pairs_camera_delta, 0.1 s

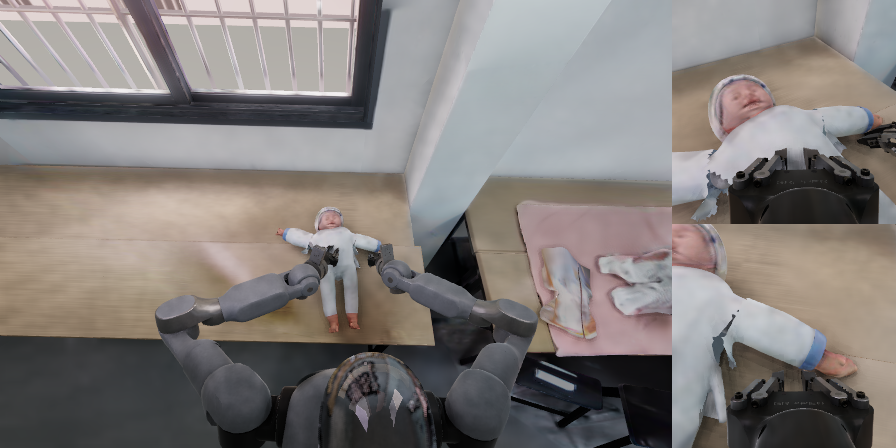R 153 125 1348, -14 -14 98, 98 -15 12, 20. L -2 92 1260, 33 -27 90, 90 39 -21, 20. Camera 1263, 1 -48 -88

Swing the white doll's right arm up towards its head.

R: position x=+14 y=-31 z=+15 rotation rx=+0.4 ry=+0.7 rz=+0.2 grip=-1 | L: position x=-3 y=+7 z=+5 rotation rx=-1.0 ry=-0.5 rz=+0.3 grip=-1
